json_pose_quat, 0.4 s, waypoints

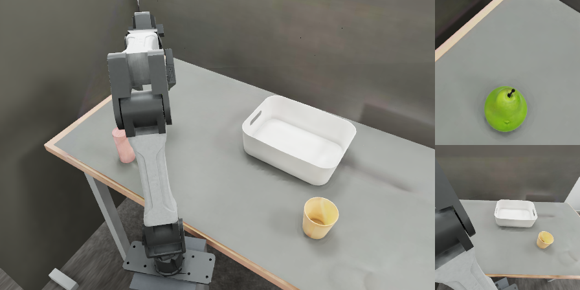R 453 158 132, 61 21 -77, 33 -94 0, 74. Camera -315 -168 721, 69 13 -71, 18 -98 0
{"arm": {"position": [0.453, 0.158, 0.132], "rotation": [0.056, -0.926, -0.159, -0.337], "gripper": 0.074}}

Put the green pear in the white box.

{"arm": {"position": [0.505, 0.179, 0.060], "rotation": [0.055, -0.929, -0.158, -0.329]}}
